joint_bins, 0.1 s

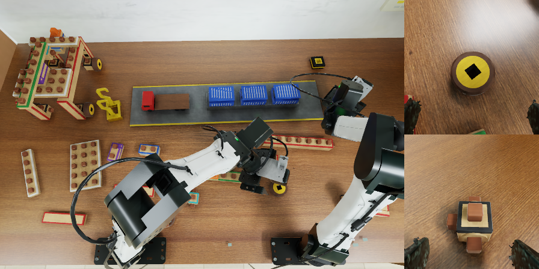R joints -16 123 60 29 23 14, 482 -454 42, 63 -59 -51, -68 -74 1, 65. L joints -51 115 74 -27 38 55, 195 -151 66, -29 -62 -73, -92 40 2, 85. Camera 60 36 785, 36 1 -93, 0 -100 -1

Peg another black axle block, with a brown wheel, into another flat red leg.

128 128 128 128 128 128 176 128 128 128 128 128 128 232
